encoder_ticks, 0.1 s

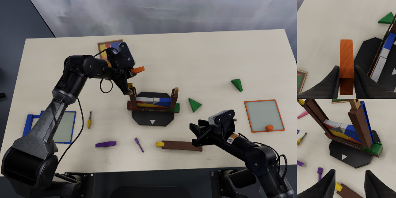R joints 16 41 -29 35 41 -18, 179 -157 224, 56 54 -63, 40 -84 -36, 33. L joints -17 95 -85 -27 56 59, 366 63 269, 35 -52 -77, -91 -37 -17, 15. Camera 7 6 907, 37 0 -93, -3 -100 -1
2232,2512,1723,2443,2519,1845,33,1856,3125,1076,1741,2686,2722,15

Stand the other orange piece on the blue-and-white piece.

2232,2512,1723,2443,2519,1845,34,1810,3068,1061,1757,2728,2706,0
